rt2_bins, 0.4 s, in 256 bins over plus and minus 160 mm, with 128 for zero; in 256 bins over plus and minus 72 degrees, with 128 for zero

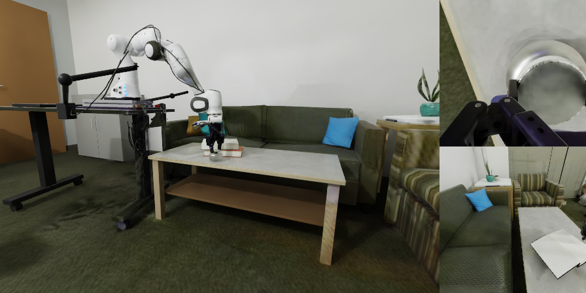R 637 -129 59, 1 -1 -100, 43 90 0, 63. Camera 970 -1332 329, -24 95 -19, 97 25 0

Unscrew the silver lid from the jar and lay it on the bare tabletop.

0 128 128 128 128 128 193 190
